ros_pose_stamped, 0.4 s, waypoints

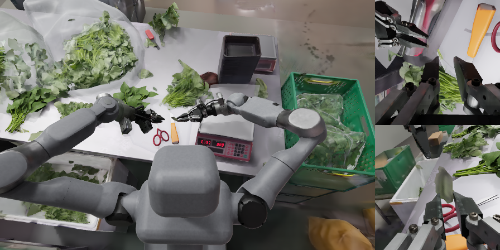R 433 45 172, -18 95 -26, 98 15 -14, 17. L 405 123 209, 27 -63 -73, -25 69 -68, 19. Camera -86 -6 1095, 47 1 -88, 2 -100 0
right_pose: {position: {x: 0.4325, y: 0.0447, z: 0.1720}, orientation: {x: -0.551, y: -0.573, z: -0.351, w: 0.496}}
right_gripper: {position: 0.0168}
left_pose: {position: {x: 0.4051, y: 0.1227, z: 0.2085}, orientation: {x: -0.170, y: 0.915, z: -0.356, w: 0.079}}
left_gripper: {position: 0.0188}

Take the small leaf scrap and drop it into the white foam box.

right_pose: {position: {x: 0.4325, y: 0.0447, z: 0.1720}, orientation: {x: -0.551, y: -0.572, z: -0.351, w: 0.496}}
right_gripper: {position: 0.0139}
left_pose: {position: {x: 0.4140, y: 0.1035, z: 0.2135}, orientation: {x: -0.150, y: 0.914, z: -0.368, w: 0.082}}
left_gripper: {position: 0.0185}
